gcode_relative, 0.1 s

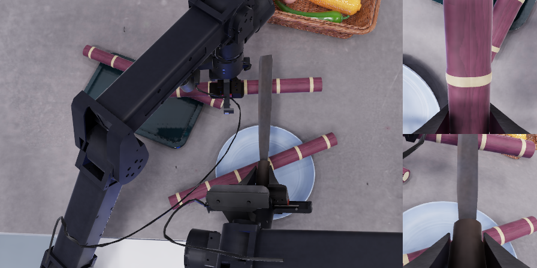R 192 -35 138, 88 -16 -44, -4 -96 27, 26. L 363 31 123, -1 0 -100, 100 3 -1, 28. Camera -13 11 852, 36 9 -93, 5 -100 -7

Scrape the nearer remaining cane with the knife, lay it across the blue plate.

T1 G91 G1 X0.8 Y-10.7 Z0.6 A0.0 B0.0 C-3.5 S0.0
T2 G91 G1 X-0.2 Y-0.4 Z0.0 A0.0 B0.0 C0.0 S0.0
